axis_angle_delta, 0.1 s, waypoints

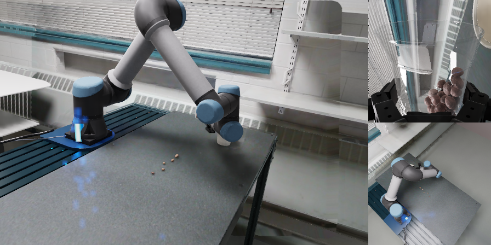R 405 292 142, -64 76 -9, 5 -7 -100, 70. Camera 820 -839 532, -39 85 -35, 89 45 9

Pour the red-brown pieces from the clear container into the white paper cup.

position: 0.3 0.3 0.4; rotation: -0.57 0.82 0.03 3.4; gripper: 3.0
